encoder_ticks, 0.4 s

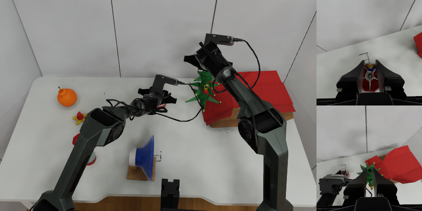R joints 26 118 -115 -30 62 46, 519 -159 263, 62 -16 -77, -22 -98 2, 13. L joints -31 145 -103 83 18 -90, 567 16 50, 78 -16 -60, -27 -96 -10, 28. Camera -235 9 980, 62 1 -79, 2 -100 0
2345,3387,740,1703,2754,2576,13,1691,3699,879,2997,2250,1028,28

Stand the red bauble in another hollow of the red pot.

2345,3387,740,1703,2754,2576,0,1694,3657,888,2902,2242,1123,28
